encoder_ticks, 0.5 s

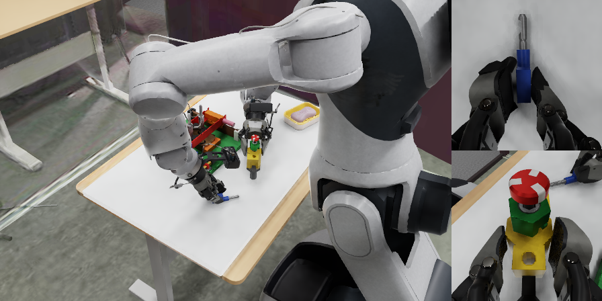R joints -23 -79 -54 -39 -64 -31 -75, 259 -17 61, -49 83 -26, 86 51 0, 45. L joints 6 -60 50 -77 77 -29 22, 265 167 17, -33 -38 -86, -76 65 0, 13. Camera -219 846 883, 43 -64 -64, -83 -56 0
1786,1154,1433,1600,1319,1699,1194,45,2119,1360,2615,1172,2926,1719,2303,13

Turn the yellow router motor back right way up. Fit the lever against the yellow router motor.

2009,1251,1442,1283,1306,1765,1372,0,1942,1464,2595,908,2889,1703,2110,0
